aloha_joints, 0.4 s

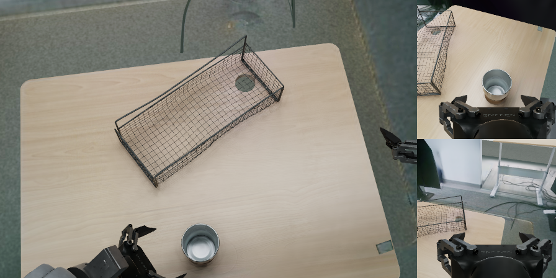R joints -108 40 54 125 48 -34 -5, 430 -350 280, 80 20 -57, 26 -97 2, 102. L joints 82 -26 3 -124 -28 30 14, 279 99 132, 30 -58 -76, -89 -46 -1, 102. Camera 109 51 1117, 37 -5 -93, -14 -99 0
[1.438, -0.457, 0.048, -2.164, -0.481, 0.531, 0.240, 1.00, -1.881, 0.700, 0.948, 2.175, 0.832, -0.585, -0.083, 1.00]

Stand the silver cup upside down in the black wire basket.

[1.378, -0.474, 0.111, -2.148, -0.461, 0.545, 0.267, 1.00, -1.881, 0.700, 0.948, 2.175, 0.832, -0.585, -0.083, 1.00]
